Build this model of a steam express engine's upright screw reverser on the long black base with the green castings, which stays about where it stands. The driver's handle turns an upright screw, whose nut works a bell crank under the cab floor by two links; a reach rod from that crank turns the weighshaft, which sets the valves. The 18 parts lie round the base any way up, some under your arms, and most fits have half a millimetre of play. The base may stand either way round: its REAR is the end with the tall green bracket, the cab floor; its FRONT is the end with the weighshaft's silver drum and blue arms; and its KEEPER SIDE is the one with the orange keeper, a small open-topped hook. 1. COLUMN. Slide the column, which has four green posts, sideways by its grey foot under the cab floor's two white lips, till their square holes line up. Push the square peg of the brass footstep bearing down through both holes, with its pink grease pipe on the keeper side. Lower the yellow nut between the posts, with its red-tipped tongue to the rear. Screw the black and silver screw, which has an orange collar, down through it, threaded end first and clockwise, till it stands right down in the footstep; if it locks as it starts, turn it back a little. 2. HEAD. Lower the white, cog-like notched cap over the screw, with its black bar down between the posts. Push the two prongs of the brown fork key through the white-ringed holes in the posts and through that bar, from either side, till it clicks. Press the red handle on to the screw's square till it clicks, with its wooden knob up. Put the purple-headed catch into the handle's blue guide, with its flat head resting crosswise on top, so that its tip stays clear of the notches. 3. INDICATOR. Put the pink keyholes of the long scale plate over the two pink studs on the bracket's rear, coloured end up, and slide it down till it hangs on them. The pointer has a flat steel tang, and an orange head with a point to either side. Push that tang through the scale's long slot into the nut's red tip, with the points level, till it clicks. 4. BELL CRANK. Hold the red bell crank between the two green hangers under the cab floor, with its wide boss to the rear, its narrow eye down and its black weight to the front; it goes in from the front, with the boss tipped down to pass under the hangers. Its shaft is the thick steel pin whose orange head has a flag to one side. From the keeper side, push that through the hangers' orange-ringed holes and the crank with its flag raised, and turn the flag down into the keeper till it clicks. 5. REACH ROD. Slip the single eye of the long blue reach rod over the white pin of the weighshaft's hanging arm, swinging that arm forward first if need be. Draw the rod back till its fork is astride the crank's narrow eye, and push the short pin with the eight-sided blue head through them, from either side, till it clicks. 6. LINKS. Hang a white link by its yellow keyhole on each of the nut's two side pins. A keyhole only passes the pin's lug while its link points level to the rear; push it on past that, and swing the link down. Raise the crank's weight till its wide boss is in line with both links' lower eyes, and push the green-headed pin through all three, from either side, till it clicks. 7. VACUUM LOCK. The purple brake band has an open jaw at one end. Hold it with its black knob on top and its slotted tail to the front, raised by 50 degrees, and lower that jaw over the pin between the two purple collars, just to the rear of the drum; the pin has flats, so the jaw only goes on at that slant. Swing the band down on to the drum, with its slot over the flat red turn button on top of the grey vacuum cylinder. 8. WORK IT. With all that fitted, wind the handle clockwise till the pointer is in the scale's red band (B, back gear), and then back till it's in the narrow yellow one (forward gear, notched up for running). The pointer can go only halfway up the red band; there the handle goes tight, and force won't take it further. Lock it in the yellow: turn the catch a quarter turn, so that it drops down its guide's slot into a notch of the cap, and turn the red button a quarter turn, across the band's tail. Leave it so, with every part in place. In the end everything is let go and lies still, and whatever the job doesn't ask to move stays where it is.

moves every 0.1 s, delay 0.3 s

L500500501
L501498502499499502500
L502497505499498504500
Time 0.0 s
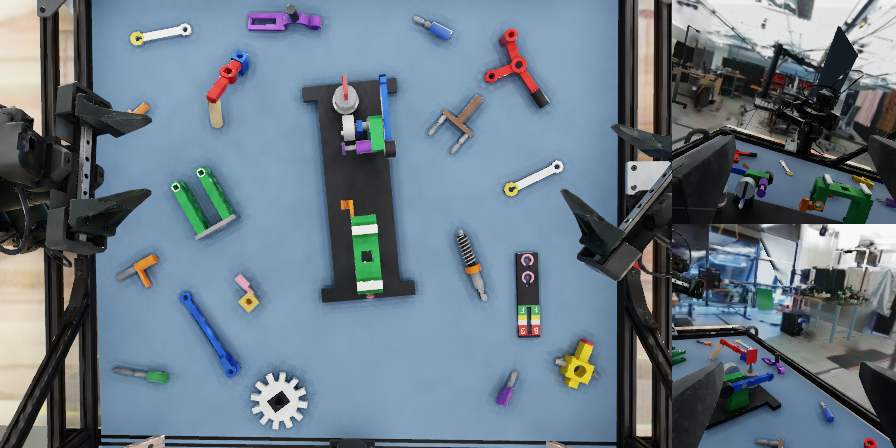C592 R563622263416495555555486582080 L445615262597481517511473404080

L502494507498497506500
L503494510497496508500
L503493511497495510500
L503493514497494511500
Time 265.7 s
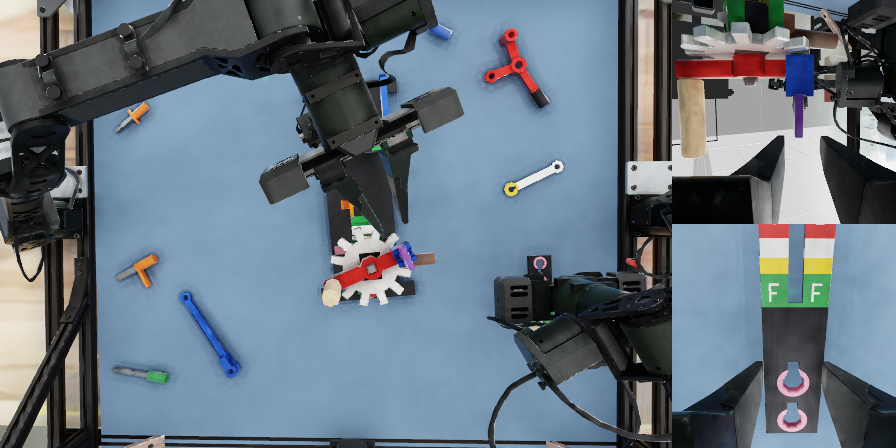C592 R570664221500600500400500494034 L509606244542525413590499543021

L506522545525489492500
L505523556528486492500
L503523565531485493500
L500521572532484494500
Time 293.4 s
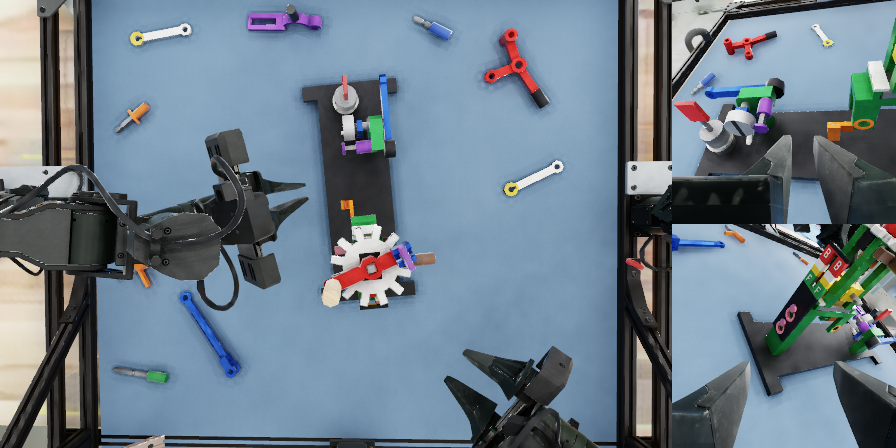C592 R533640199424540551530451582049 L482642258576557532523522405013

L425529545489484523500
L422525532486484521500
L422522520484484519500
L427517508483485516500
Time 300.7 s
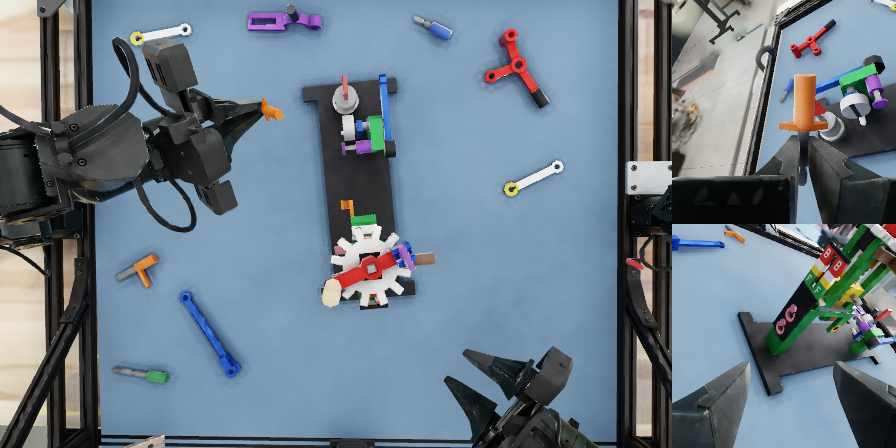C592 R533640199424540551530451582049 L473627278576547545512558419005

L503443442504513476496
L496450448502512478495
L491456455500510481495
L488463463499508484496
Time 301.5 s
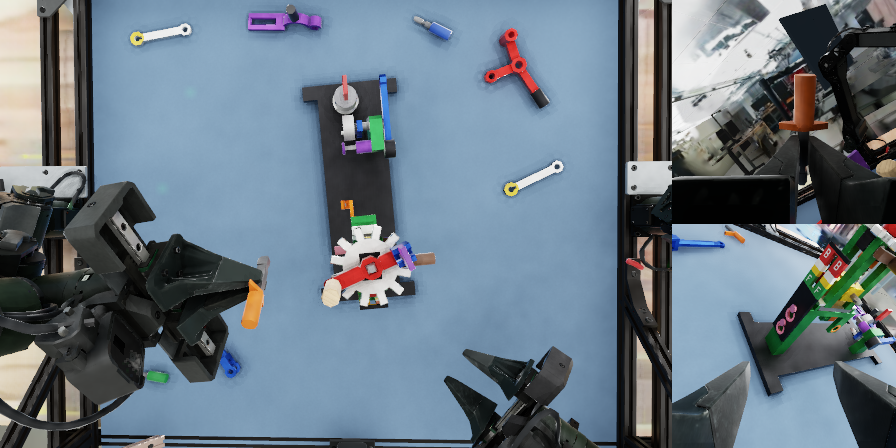C592 R533640199424540551530451582049 L481582232597481514523560424005

hold
hold
hold
hold
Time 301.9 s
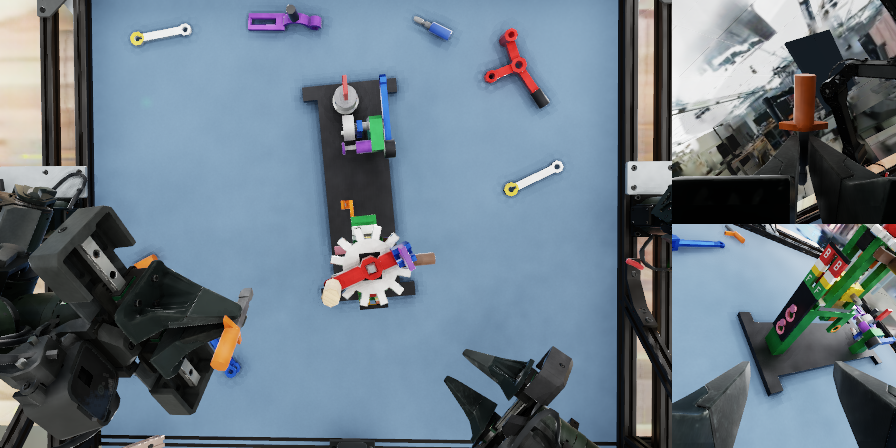C592 R533640199424540551530451582049 L479578228596475512525558422005

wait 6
R499499500498500501500
R494497498493502505500
R487493496485506511500
R479489494478509516500
R473483493472512521500
R468478493467513526500
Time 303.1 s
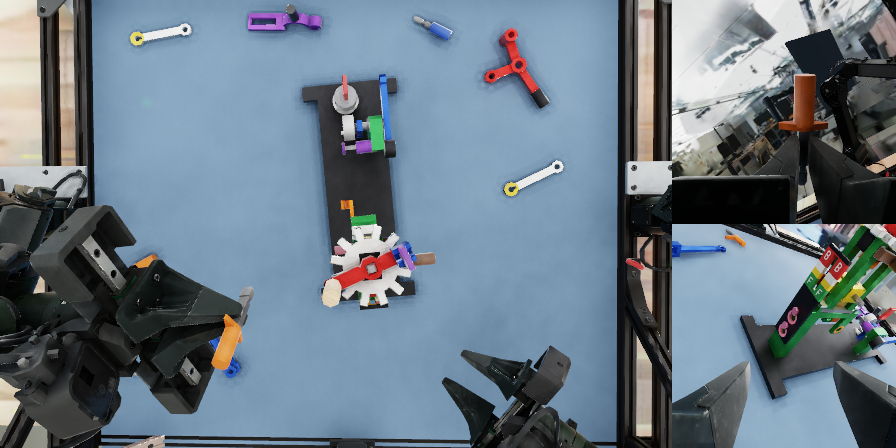C592 R531639198423540550533457584049 L479578228596475512525558422005

R463472494462515530500
R460467498458516533500
R458459502455517535500
R458454506454517537500
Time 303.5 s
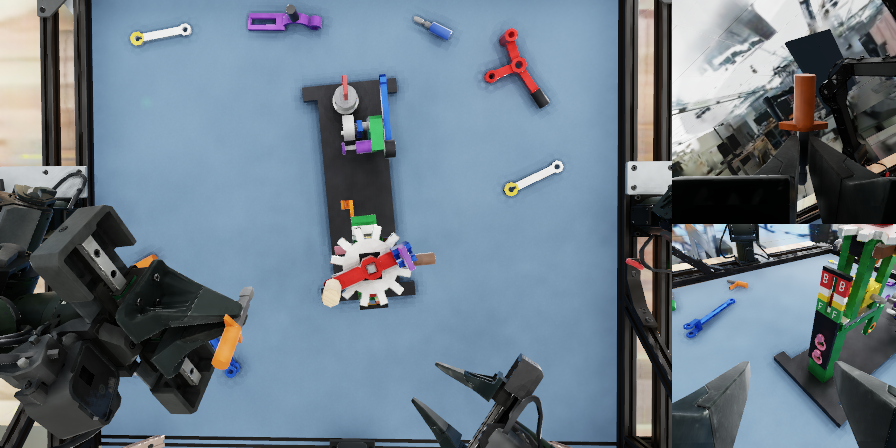C592 R520632195420537548553506584049 L479578228596475512525558422005

R460449512454517539500
R463447517454517541500
R467445521455515541500
R472444526458514540500
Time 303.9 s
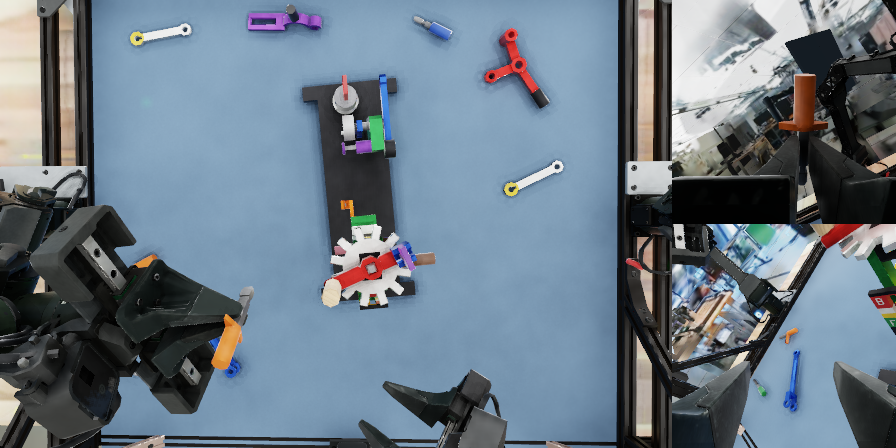C592 R503616196416527547549575544049 L479578228596475512525558422005

R478446529461512539500
R484450529465510537500
R489454528468508535500
R493459526473507530500
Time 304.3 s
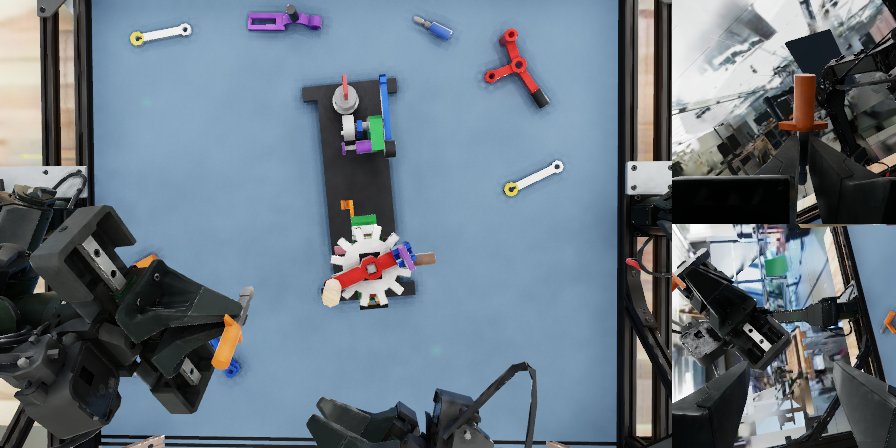C592 R489594204416512553502598481049 L479578228596475512525558422005

R496467523479506525500
R498476518485504518500
R499486510491502511500
R500495503496500504500
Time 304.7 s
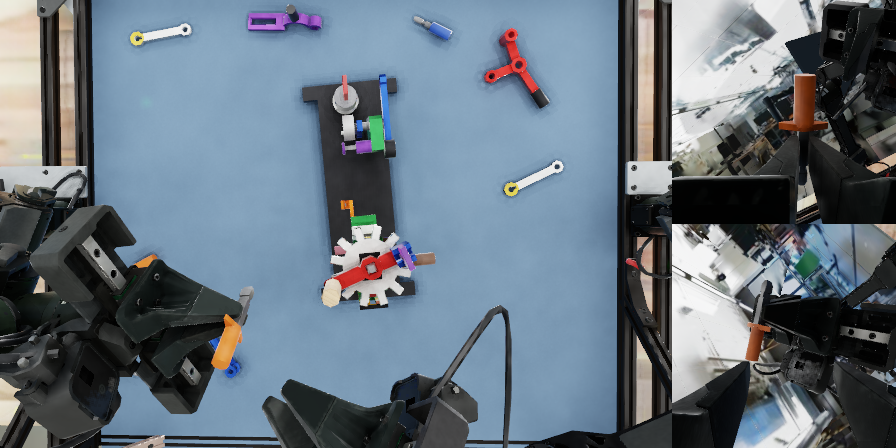C592 R485578214420501559462575447049 L479578228596475512525558422005

hold
hold
hold
hold
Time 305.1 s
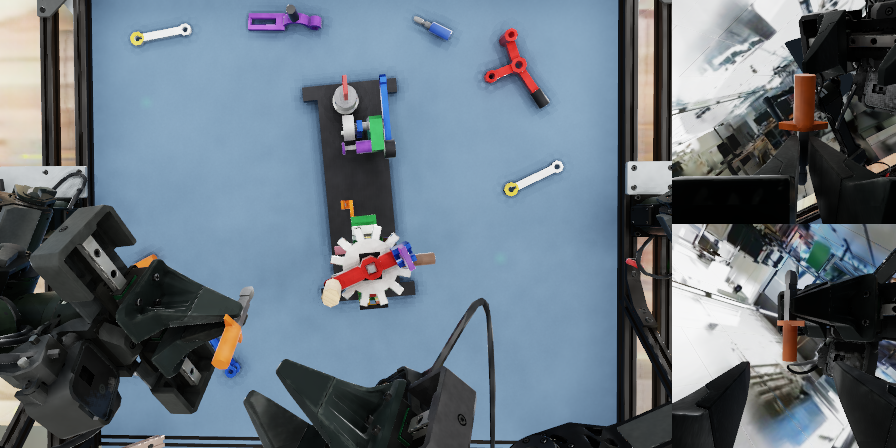C592 R484572218422497563448559439049 L479578228596475512525558422005

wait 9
R497500502500500501473
R494498505500500501473
R492499506500499500483
R492498505
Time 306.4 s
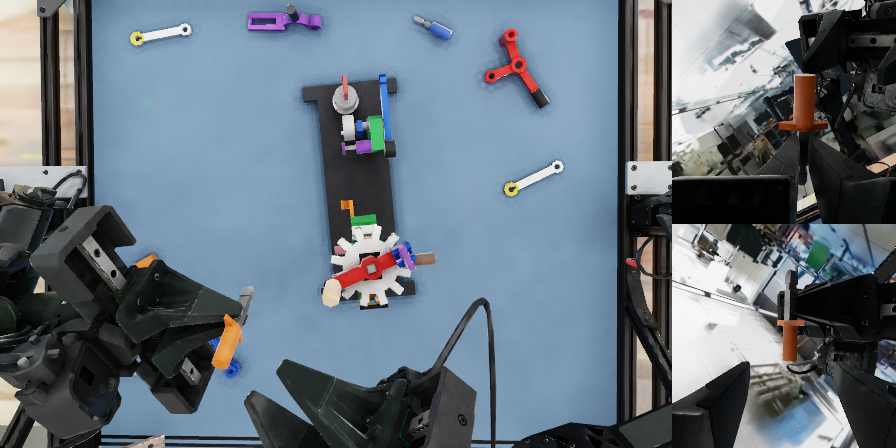C592 R484572218422497563448559438044 L479578228596475512525558422005

R495499503
R496500502
R495500503499500501500
R495500503
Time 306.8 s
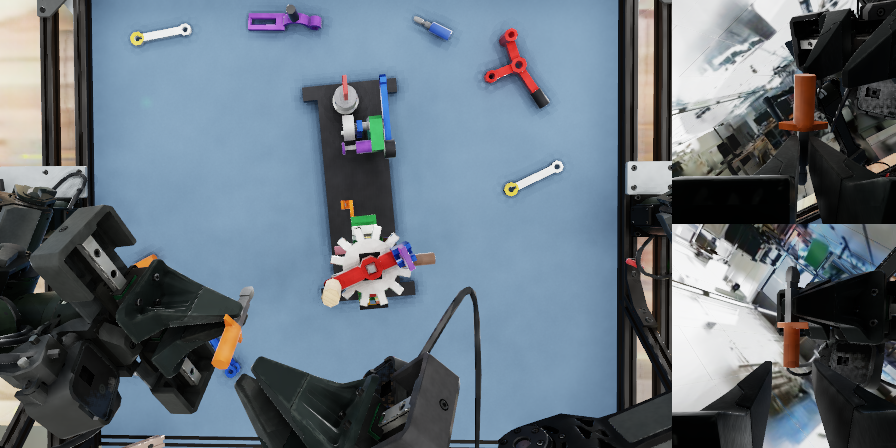C592 R481571221422497562448559438023 L479578228596475512525558422005

R496499504
R496500502
R497499502
R497500503
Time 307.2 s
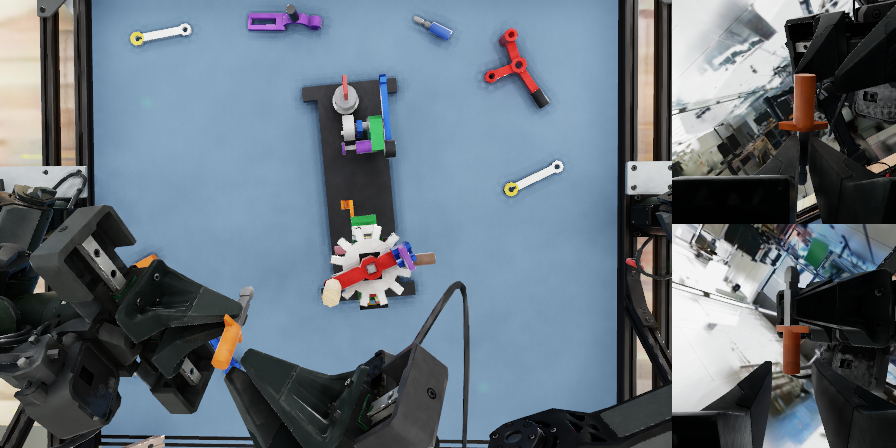C592 R479571222422497562448558437023 L479578228596475512525558422005

R497499502
R497500502
R497500502
R497501501
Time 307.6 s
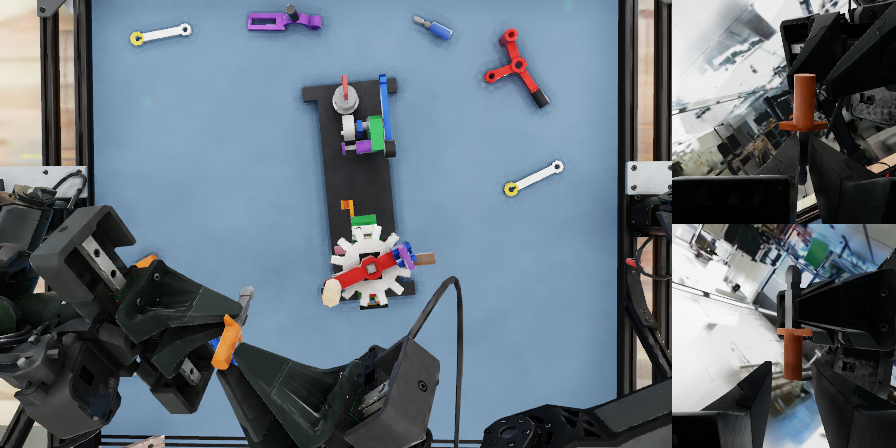C592 R478571223422497562448558437023 L479578228596475512525558422005

R498500501
R498500501
R498500501
R498500501
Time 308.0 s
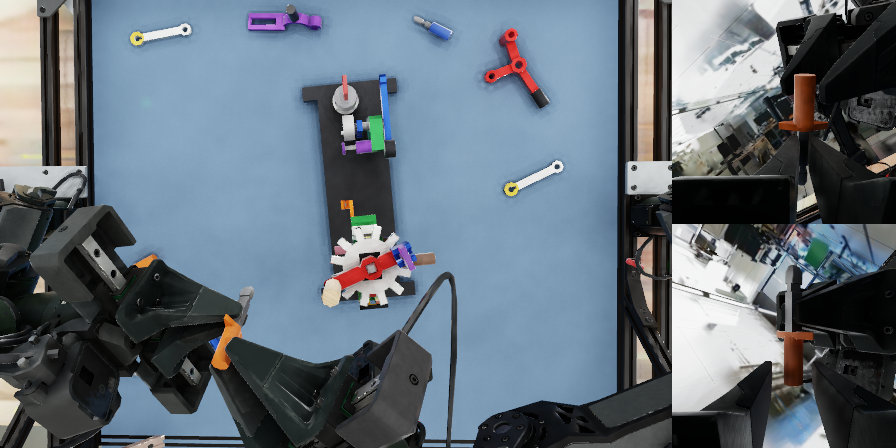C592 R477571224422497562448558437023 L479578228596475512525558422005

R498501502
R498500502
R498499501
R498500501
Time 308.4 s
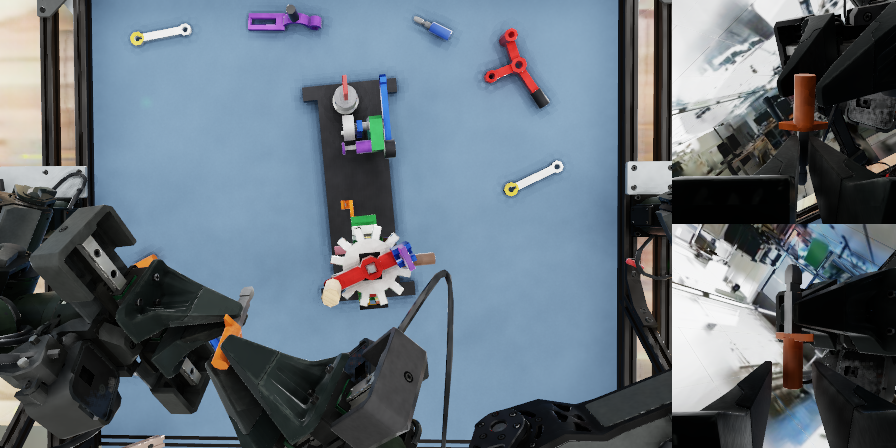C592 R476571224422497562448558437023 L479578228596475512525558422005

R498500501
R498500502
hold
hold
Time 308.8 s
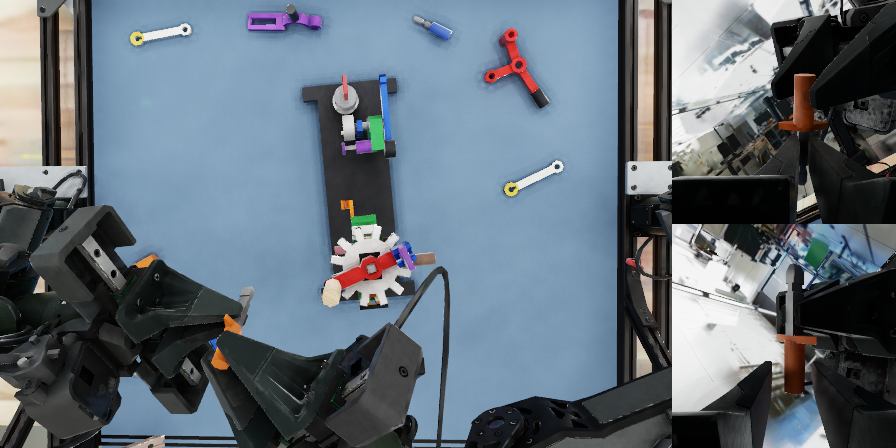C592 R475571225422497562448558437023 L479578228596475512525558422005

hold
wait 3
R499500499500500500477
R499501499501500500477
R500501501501500500488
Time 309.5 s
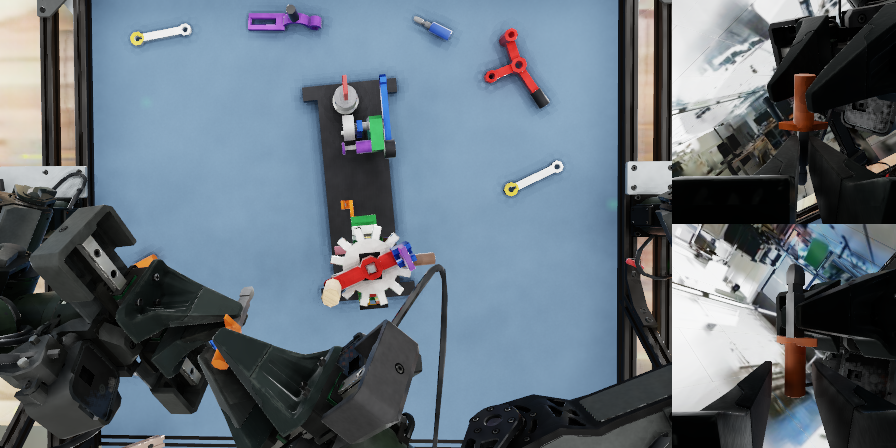C592 R475571225422497562448558437023 L479578228596475512525558422005

R500500501500500500490
R500500500500500500490
R500499500500500500490
hold
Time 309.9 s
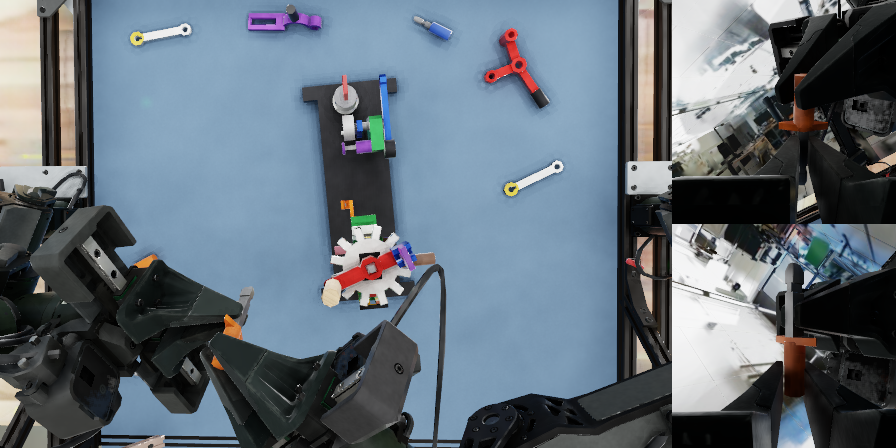C592 R475571225421496562448558437010 L479578228596475512525558423005

hold
hold
hold
hold
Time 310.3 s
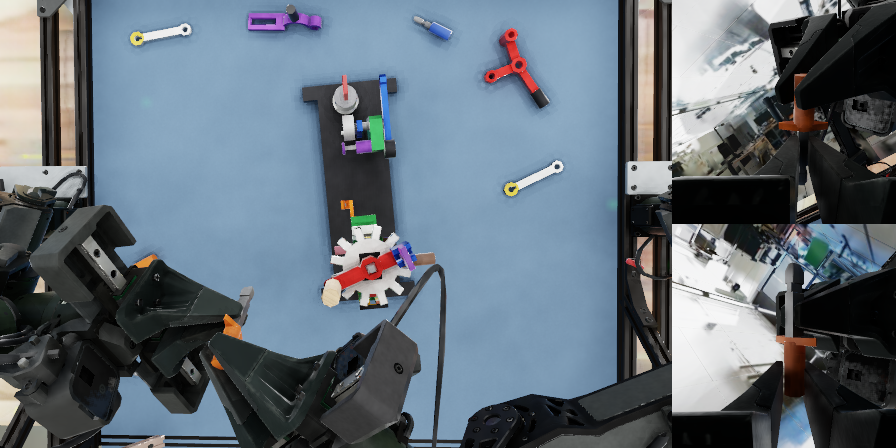C592 R475571225421497562448558437010 L479578228596475512525558423005

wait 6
L500501500500500500517
L499500500500500500517
L500501500500500500514
hold
hold
hold
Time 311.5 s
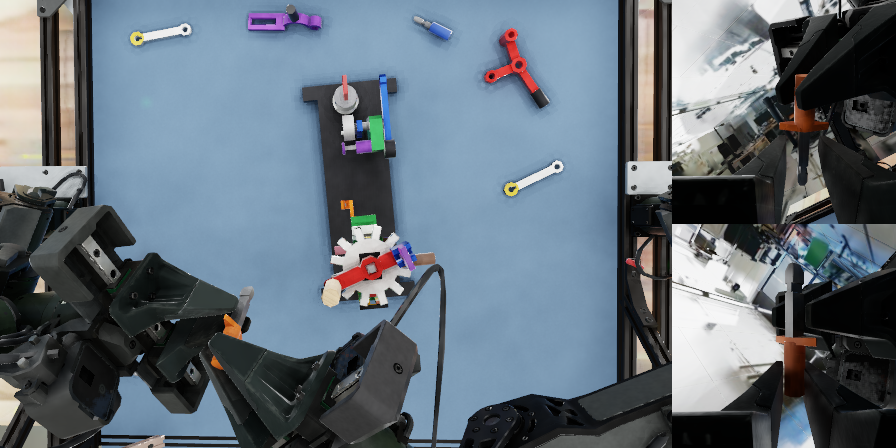C592 R475571225421497562448558437010 L479578228596475512525558423020

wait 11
L488502498
L468508496
L463511497
L480507499
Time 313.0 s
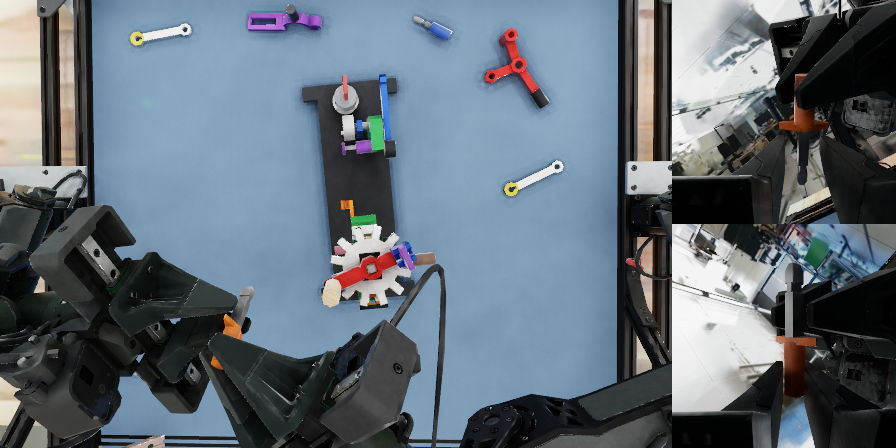C592 R475571225421497562448558437010 L478578228596475512525558422021

L495502500
hold
hold
hold
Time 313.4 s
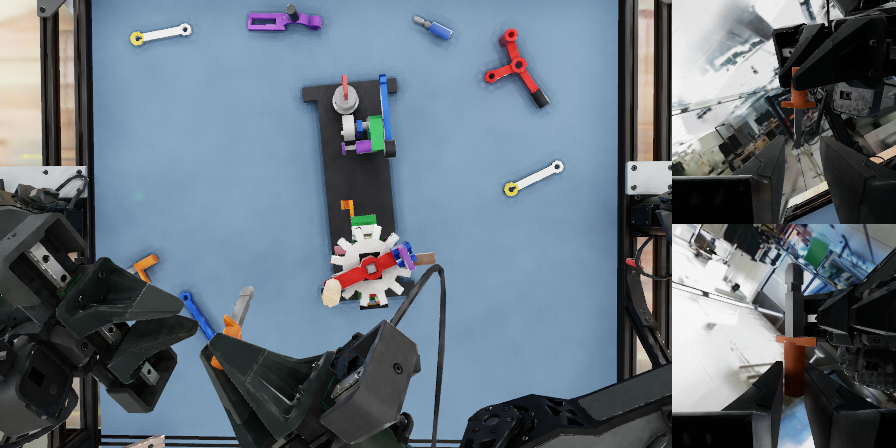C592 R475571225421497562448558437010 L468581227596475512525558423021

L502506497499501502500
L508523491495503505500
L514545481490505509500
L516565475486506513500
L513576472484506515500
L507581475484504516500
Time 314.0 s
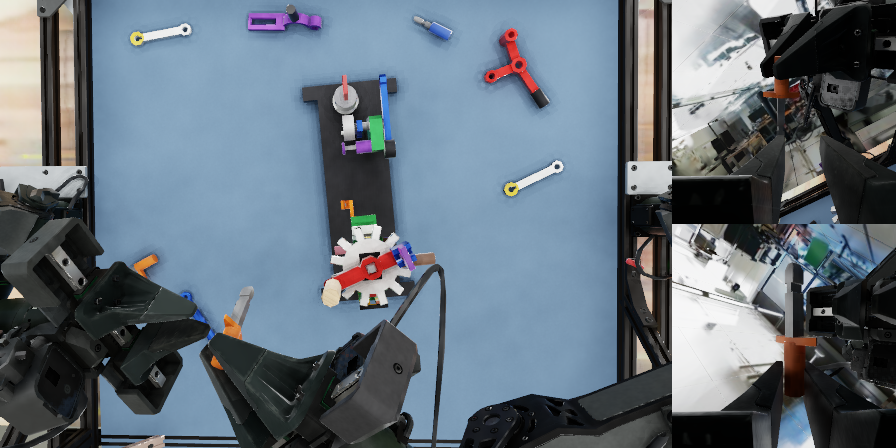C592 R475571225421497562448558437010 L471587224597480511520556419021

L499579479485503516500
L494569485486502514500
L492555490490501510500
L494534495494499506500
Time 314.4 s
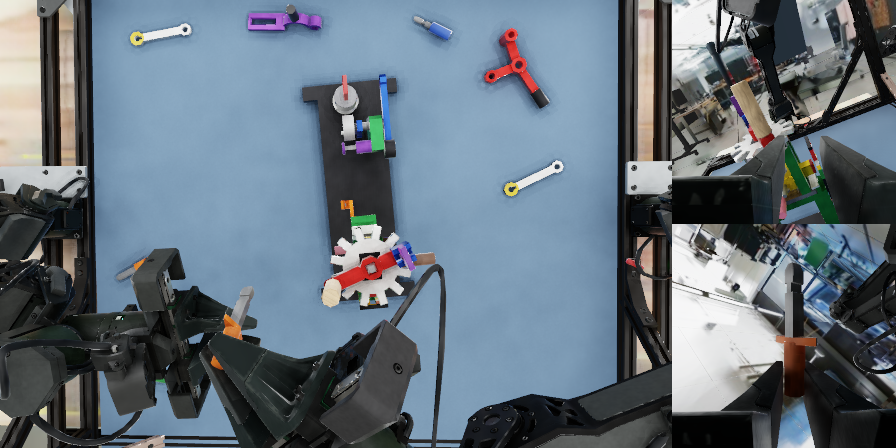C592 R475571225421497562448558437010 L475616214600501506505539408021

L497513498498500503500
L500503500
hold
hold
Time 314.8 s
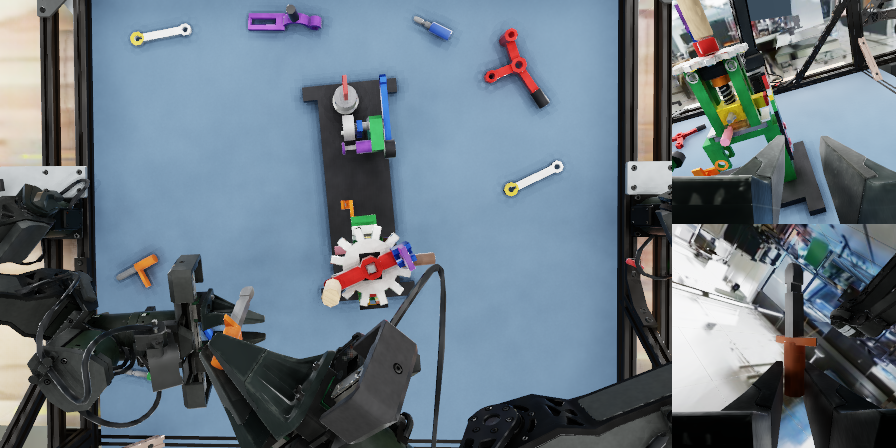C592 R475571225421497562448558437010 L472635211599514504500528404021

hold
hold
hold
hold
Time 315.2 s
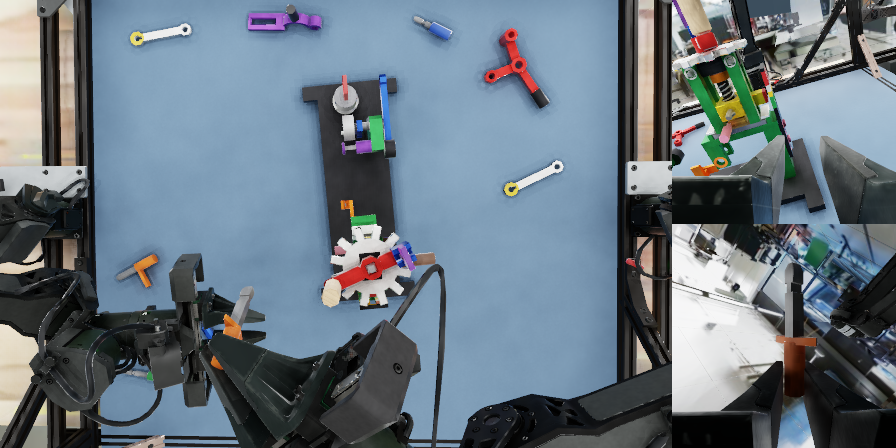C592 R475571225421497562448558437010 L472635211599515504500528404021

hold
R500507495503498496490
R500523483510492485490
R502547467519485472490
R509569457526478462490
R522583454529474457490
R535589458530472456490
R543583467527474459490
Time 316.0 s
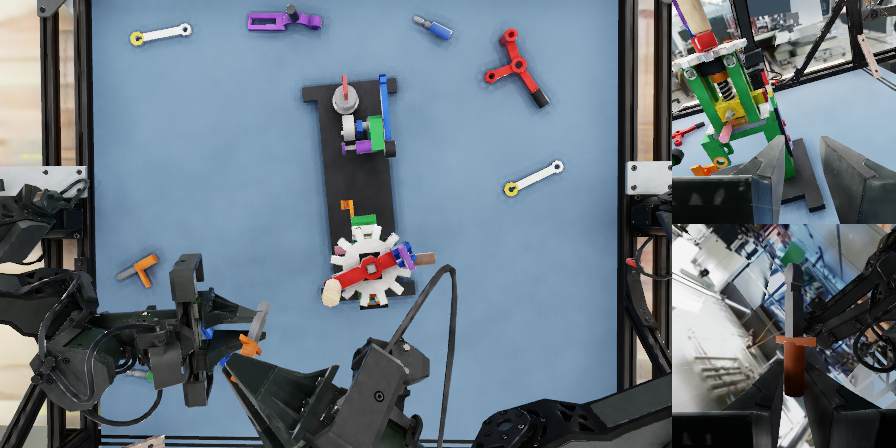C592 R476583216414508550474579444010 L472635211599515504500528404021

R542569479521478467490
R530543490513486479490
R514518497506494491490
R503503500
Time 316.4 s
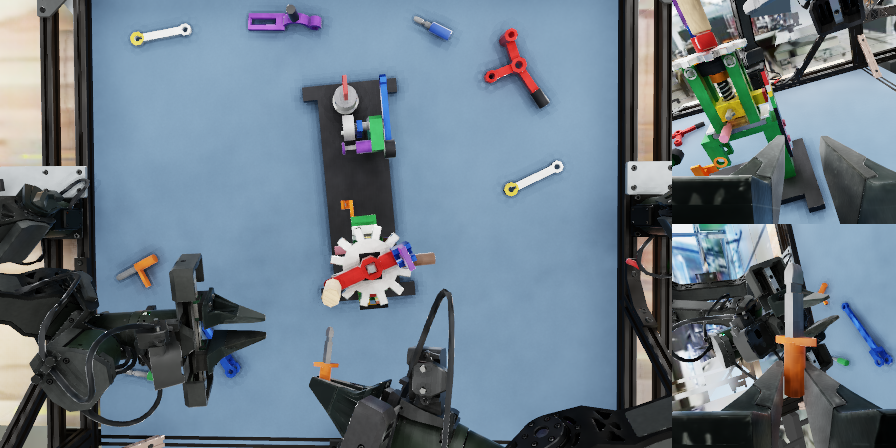C592 R491616202414543527540590483010 L472635211599515504500528404021

hold
hold
hold
hold
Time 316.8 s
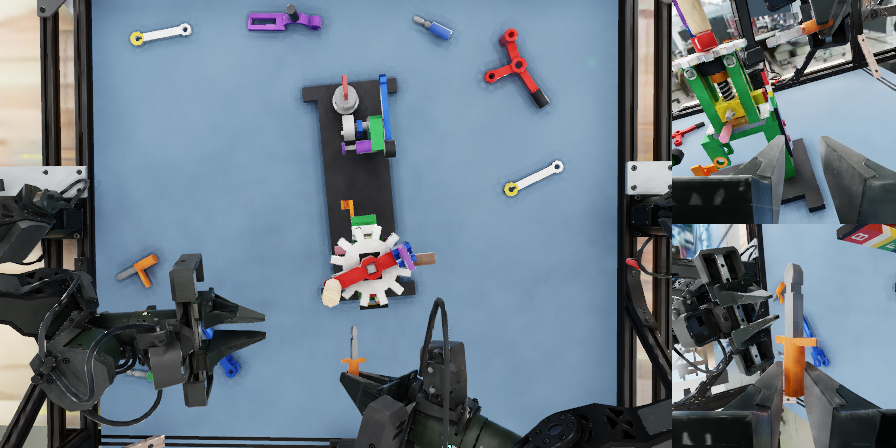C592 R497624200418552524552585494010 L472635211599515504500528404021

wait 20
R507519500502496494490
R521552500506489481490
R528561501507487476490
R517534501504492486490
R505508501501498497490
hold
hold
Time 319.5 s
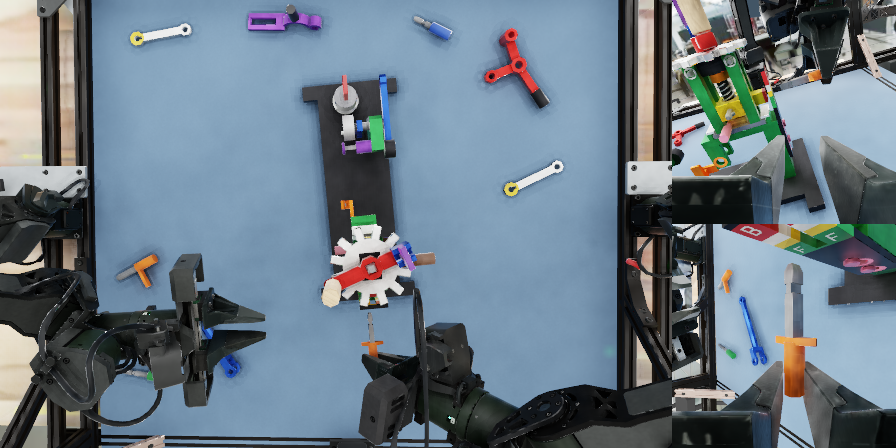C592 R505640201428567518569572507010 L472635211599515504500528404021

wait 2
R499500504
R499499508
R500500508
R500500507
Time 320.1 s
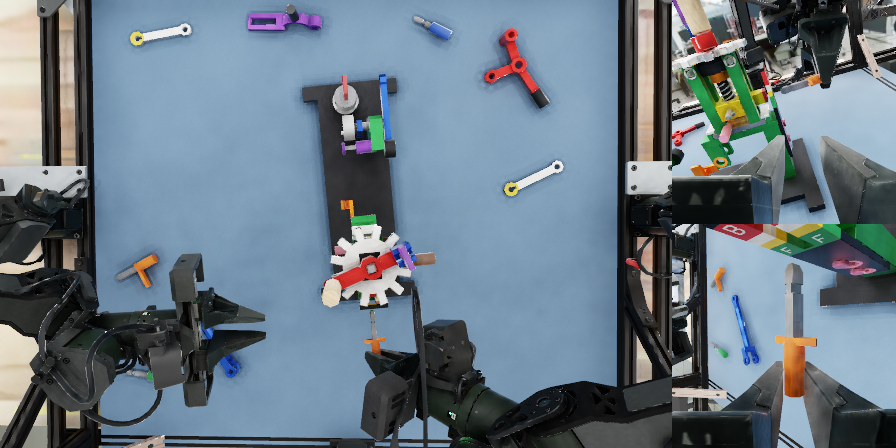C592 R505641201429568518570571507010 L472635211599515504500528404021

R500500507
R499501509
R499501507
R500501505
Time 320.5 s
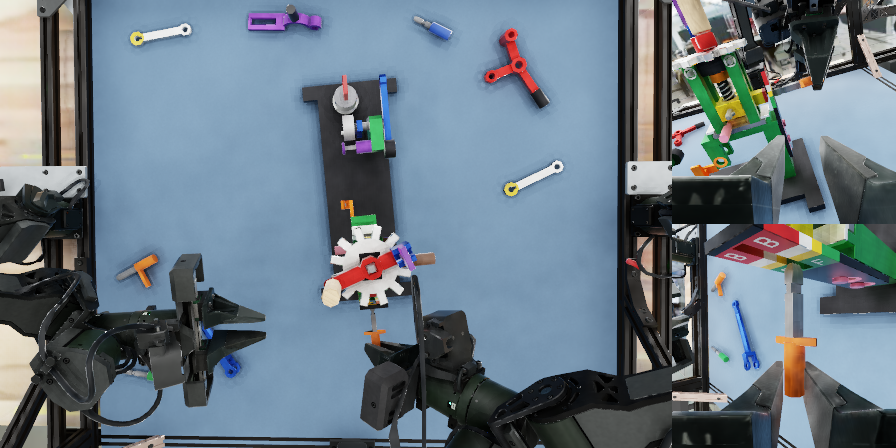C592 R505641204429568518570571507010 L472635211599515504500528404021

R500500505
R500500505
R500500505
R500500505
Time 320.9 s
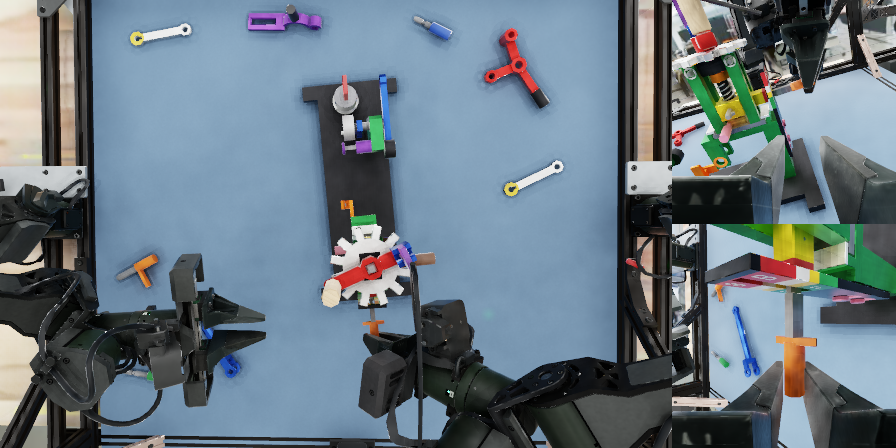C592 R505641207429568518570572507010 L472635211599515504500528404021

R500501504
R500501504
R500501503
R500500504
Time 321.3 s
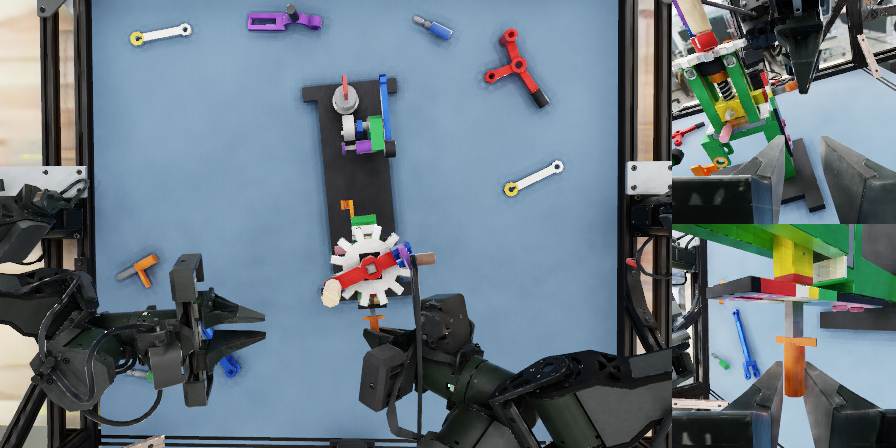C592 R504641209429568518570571507010 L472635211599515504500528404021

R499500503
R499501503
R500501504
R500501504
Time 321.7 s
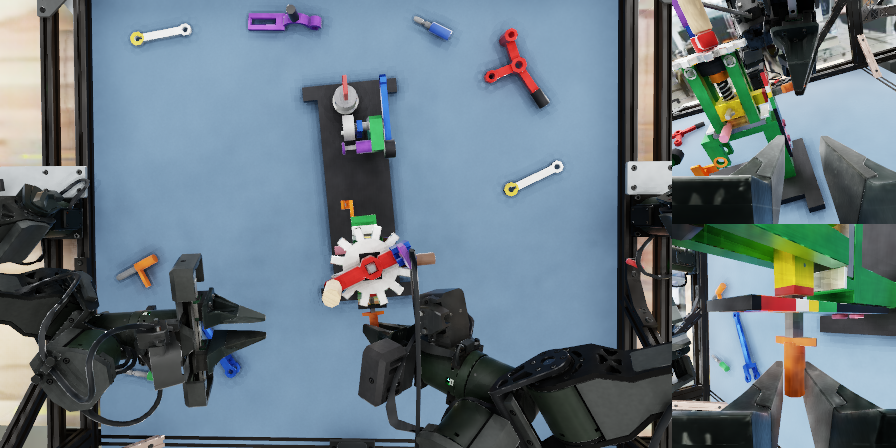C592 R504641210429568517570572507010 L472635211599515504500528404021

R500500504
R500501503
R500501503
R500500504
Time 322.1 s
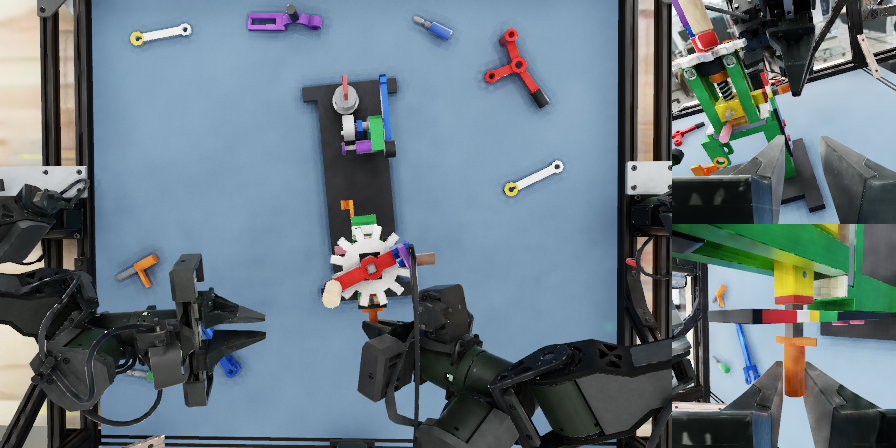C592 R504641211429568517570572507010 L472635211599515504500528404021

R500501503
R500500503
R500500503
R500501502
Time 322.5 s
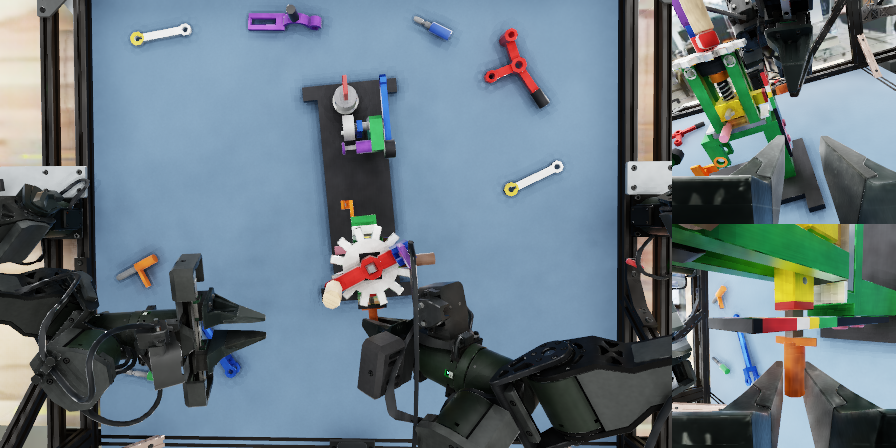C592 R504641212429568517570572507010 L472635211599515504500528404021

hold
hold
hold
hold
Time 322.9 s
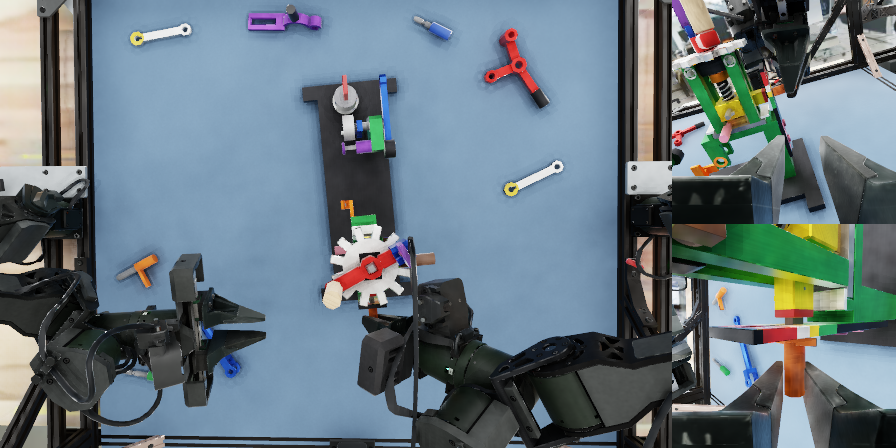C592 R504641213428568517569572507010 L472635211599515504500528404021

R499500501501500500517
R500501501501500500517
R500500501501500500514
hold
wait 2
